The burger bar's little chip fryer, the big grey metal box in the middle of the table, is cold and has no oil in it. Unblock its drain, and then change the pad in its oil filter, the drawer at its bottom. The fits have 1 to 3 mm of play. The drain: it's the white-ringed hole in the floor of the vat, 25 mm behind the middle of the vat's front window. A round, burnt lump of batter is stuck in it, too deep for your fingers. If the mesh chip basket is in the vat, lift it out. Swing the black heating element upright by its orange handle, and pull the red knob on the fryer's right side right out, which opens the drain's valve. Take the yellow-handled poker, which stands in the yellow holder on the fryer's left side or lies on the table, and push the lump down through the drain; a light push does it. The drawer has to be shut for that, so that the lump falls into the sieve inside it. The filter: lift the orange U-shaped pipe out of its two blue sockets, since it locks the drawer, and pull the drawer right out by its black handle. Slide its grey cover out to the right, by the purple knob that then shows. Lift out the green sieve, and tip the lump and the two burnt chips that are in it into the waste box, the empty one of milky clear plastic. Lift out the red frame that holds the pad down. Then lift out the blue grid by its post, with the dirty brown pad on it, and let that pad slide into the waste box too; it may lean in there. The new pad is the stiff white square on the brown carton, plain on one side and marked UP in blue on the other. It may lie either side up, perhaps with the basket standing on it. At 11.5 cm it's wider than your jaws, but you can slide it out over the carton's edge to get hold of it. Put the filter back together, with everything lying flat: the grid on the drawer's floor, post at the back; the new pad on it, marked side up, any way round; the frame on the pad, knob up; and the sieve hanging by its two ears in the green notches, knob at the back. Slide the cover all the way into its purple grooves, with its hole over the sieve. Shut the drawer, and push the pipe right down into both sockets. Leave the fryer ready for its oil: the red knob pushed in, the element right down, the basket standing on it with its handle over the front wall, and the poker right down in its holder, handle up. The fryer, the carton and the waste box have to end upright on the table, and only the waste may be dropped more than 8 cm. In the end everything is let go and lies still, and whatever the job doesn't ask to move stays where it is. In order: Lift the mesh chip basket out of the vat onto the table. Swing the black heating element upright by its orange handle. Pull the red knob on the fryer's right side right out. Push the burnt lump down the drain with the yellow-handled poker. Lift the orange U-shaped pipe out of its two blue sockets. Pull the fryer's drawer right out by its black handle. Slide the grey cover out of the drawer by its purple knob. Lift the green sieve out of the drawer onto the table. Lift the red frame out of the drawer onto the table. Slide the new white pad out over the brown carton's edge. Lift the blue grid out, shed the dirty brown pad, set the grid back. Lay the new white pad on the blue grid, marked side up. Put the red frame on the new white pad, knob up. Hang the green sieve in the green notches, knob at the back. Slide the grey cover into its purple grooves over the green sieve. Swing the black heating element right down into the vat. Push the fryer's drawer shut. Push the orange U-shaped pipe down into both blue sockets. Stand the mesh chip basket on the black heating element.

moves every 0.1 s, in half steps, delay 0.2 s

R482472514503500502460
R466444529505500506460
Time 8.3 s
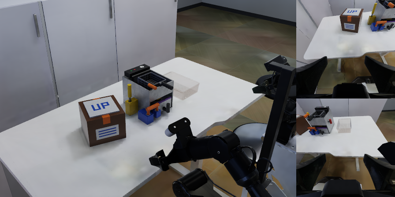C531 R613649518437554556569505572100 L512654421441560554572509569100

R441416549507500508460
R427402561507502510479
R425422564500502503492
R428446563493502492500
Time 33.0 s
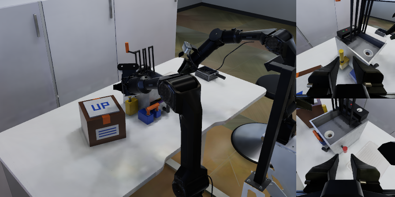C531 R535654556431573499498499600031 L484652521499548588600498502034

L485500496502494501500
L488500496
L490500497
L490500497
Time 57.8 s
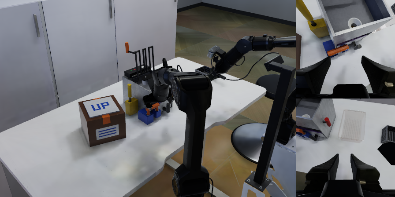C531 R568655549452580535558499581030 L513669513499586551593481533081

L494486488496458522500
L490476497506462522500
L489470502510466520500
L488466506514472518500
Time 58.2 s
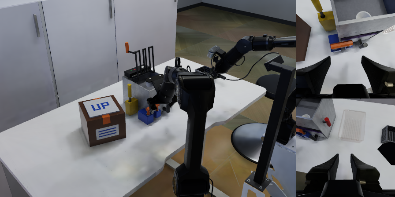C531 R568655549452580535558499581030 L513671510482588543586493551081

L490466507514476515500
L491464508515480514500
L492468507512486511500
L494474505510492507500
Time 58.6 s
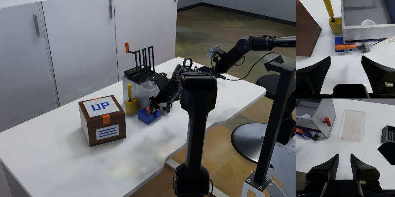C531 R568655549452580535558499581030 L512669511467584543578498563081

L495478504506496505500
L498480503505498504500
L498480503505498504500
L498480503
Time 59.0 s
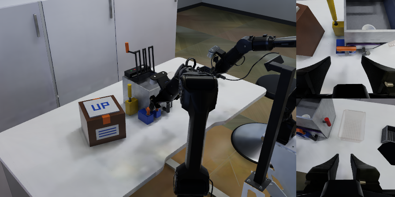C531 R568655549452580535558499581030 L511667511463582544575499566081

L499484502
L499490502
L500496500
hold
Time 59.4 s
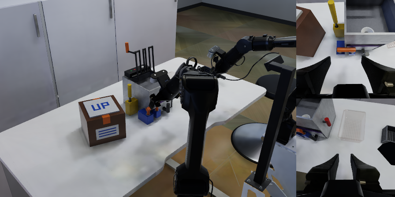C531 R568655549452580535558499581030 L511665511462581545575499566081

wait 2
L494514508
L487526518
L482536524
L481546528
L481542526
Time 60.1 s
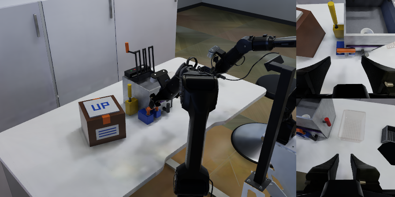C531 R568655549452580535558499581030 L511666512461580545575499566081

L483536522
L489524514
L493516510
L490520510
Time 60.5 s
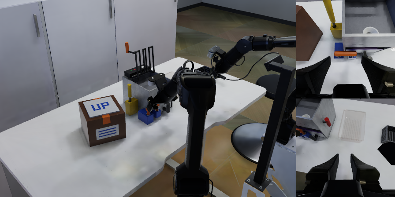C531 R568655549452580535558499581030 L508671515461580545575499566081

L486528515
L485532516
L485532516
L489524512
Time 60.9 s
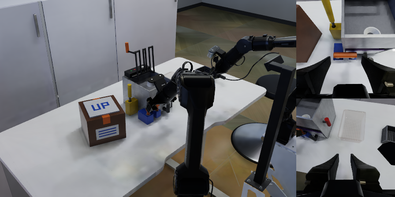C531 R568655549452580535558499581030 L508673517461580545575499566081

L491516508
L494512505
L494512505
L494512505
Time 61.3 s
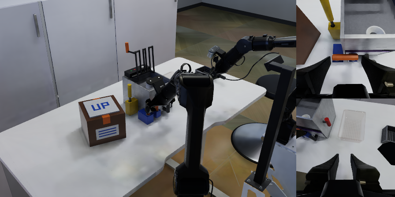C531 R568655549452580535558499581030 L507675518461580545575499566081

L495512504
L496510502500500500474
L499506502500500500474
L499504502500500500486
L503504502501502498491
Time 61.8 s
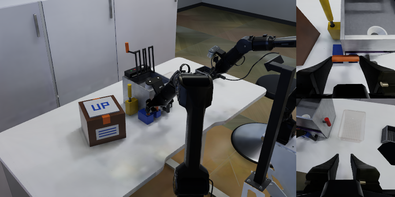C531 R568655549452580535558499581030 L506676518461580545575499566068

L503504502501502498491
L503502502501502498491
L503502502
hold
L502484501
L503466500
L503452500
L501438498
L502440497
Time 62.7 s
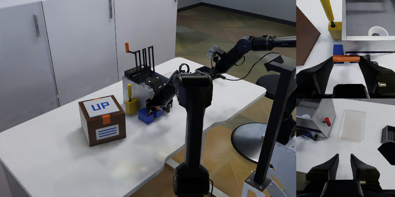C531 R568655549452580535558499581030 L506676518462581545575499566066

L505448494
L506462495
L505470496
L506478492500484500490
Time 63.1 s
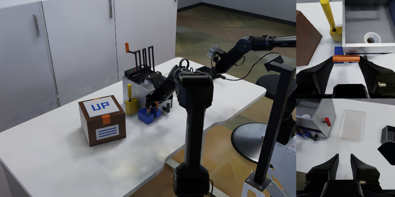C531 R568655549452580535558499581030 L506670518462581545575499566066

L507480488500470500490
L508482486498460499490
L506490485498456499490
L505492484497452500490
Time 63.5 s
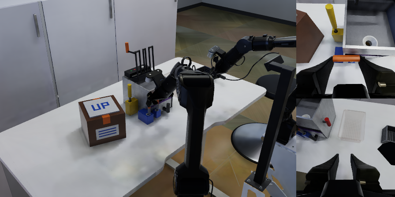C531 R568655549452580535558499581030 L506668519459580543570497572066

L503492482497450500490
L503492482497454500490
L503494480497456500490
L500500483496468502490
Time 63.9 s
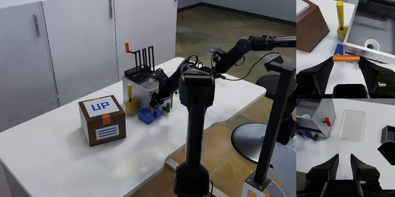C531 R568655549452580535558499581030 L508668519451581533551496586066

L499504484496480502490
L497506488496488502490
L497500488496494502490
L497494488498496503490
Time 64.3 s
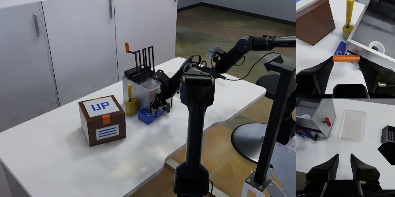C531 R568655549452580535558499581030 L508669518447581525537496593066

L497494488496496502490
L498494489496496502490
L498494489496496502490
L498492489496496502490
L497494490
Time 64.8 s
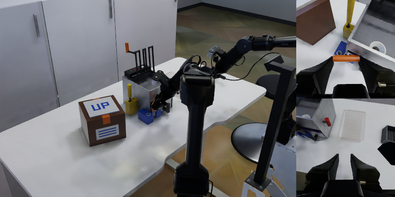C531 R568655549452580535558499581030 L508670518447581524536496593066

L499494494
L500496497
L500496500
hold
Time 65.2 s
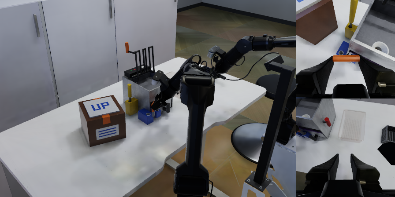C531 R568655549452580535558499581030 L508669517446581522535498594066

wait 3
L503498500
L504498498500502503490
L504496498
hold
hold
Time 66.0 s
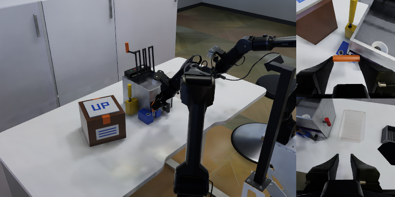C531 R568655549452580535558499581030 L508669517445581522535498594066

L498500496
L498502496
L498506496
L500508497
L501510498
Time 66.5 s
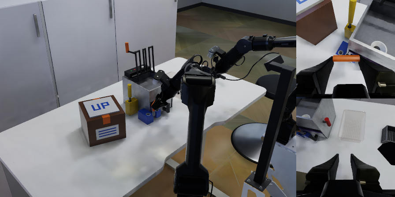C531 R568655549452580535558499581030 L508669517445580522536499593066

L500510500
L502510501
L502512501
L503514500
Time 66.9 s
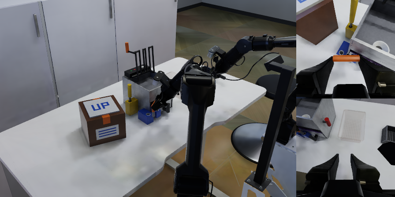C531 R568655549452580535558499581030 L508670516444580522535499594066

L503516500
L503518500
L503516500
L503514500
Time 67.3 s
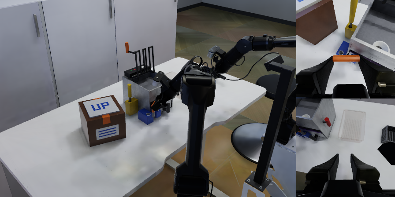C531 R568655549452580535558499581030 L508670516444580523535498594066

L503512500
L503512500
L503518500
L502522501
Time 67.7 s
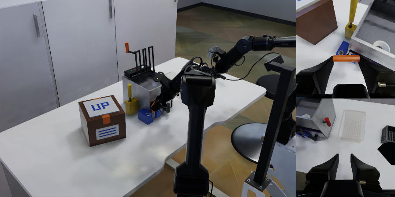C531 R568655549452580535558499581030 L508671517444580523535498594066

L500522500
L500524500
L499526502
L499520502
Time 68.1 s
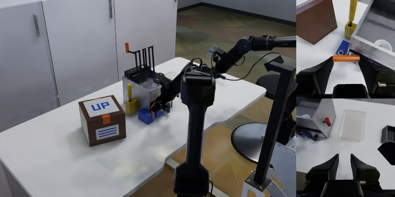C531 R568655549452580535558499581030 L508672517444580523536498593066

L498520503
L498520503
L498516503
L496512502
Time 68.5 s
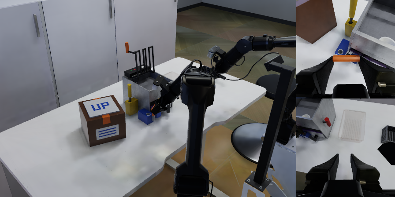C531 R568655549452580535558499581030 L508675517444580523536498593066

L496506502
L498506503
L499506502
L499506502
L499504502
L499504502
L499504502
L499504502
L502504501
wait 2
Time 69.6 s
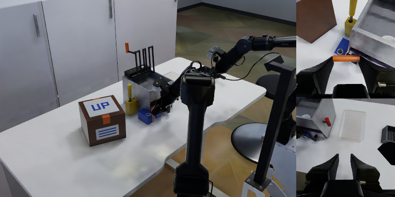C531 R568655549452580535558499581030 L508676517444580523536498593066

hold
L500502500498500499517
L500502500498500499517
L500502500500500500512
L502490501
L502486501
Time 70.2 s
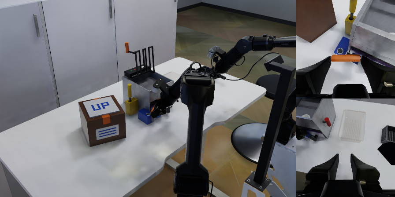C531 R568655549452580535558499581030 L508678517444580521536500593080

L500488500
L516464495
L534440488
L530446490
R474512495501502498500 L513454472492508494500
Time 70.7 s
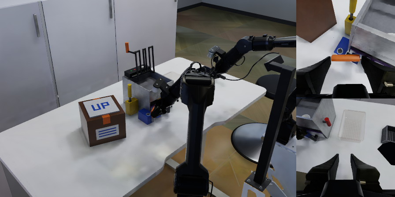C531 R568655549452580535558499581030 L509676517444580522536499593081

R446524489501504496500 L494462458486518489500
R450522493501506496500 L487474460484516491500
R443522490504506498500 L477484458487518490500
R435520484506504502500 L471496458487522490500
